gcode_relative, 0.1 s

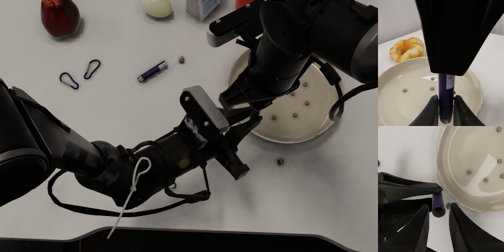R 289 -77 163, 10 6 -99, 57 -82 0, 18. L 283 -69 106, 58 -77 -25, -80 -60 0, 12. Camera -9 -8 715, 41 5 -91, 7 -100 -2

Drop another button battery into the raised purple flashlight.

T1 G91 G1 X1.1 Y-4.3 Z4.9 A0.0 B0.0 C0.0 S18.1
T2 G91 G1 X0.0 Y0.0 Z0.0 A0.0 B0.0 C0.0 S0.0
